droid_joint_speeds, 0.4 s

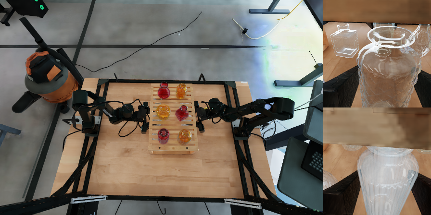R joints -23 85 14 46 -29 -11, 56 -122 83, -12 93 -35, 99 12 -1, 54. L joints 14 107 21 73 12 2, 55 57 86, 1 -98 -22, -100 -2 0, 56. Camera -255 21 927, 42 1 -91, 2 -100 0

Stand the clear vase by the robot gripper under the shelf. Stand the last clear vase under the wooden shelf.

[0.01, -0.03, 0.01, -0.06, 0.04, -0.01, 0.00, 0.00, 0.02, -0.01, 0.04, -0.01, 0.01, 0.00]
